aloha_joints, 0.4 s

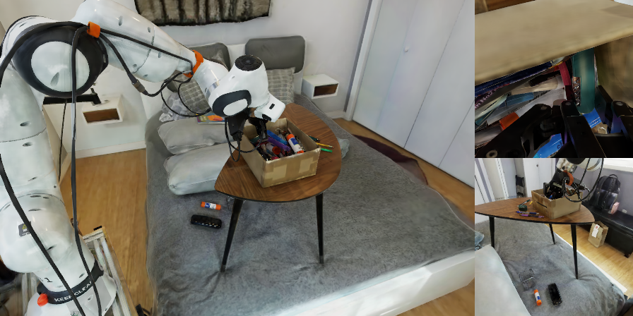R joints 2 10 2 -116 24 149 14, 680 68 69, 38 23 -90, 39 84 38, 20. Camera 138 -533 552, 47 66 -58, 81 -58 -1
[0.027, 0.181, 0.037, -2.025, 0.422, 2.608, 0.246, 0.25]

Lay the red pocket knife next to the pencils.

[0.057, 0.142, 0.020, -2.058, 0.307, 2.732, 0.343, 0.00]
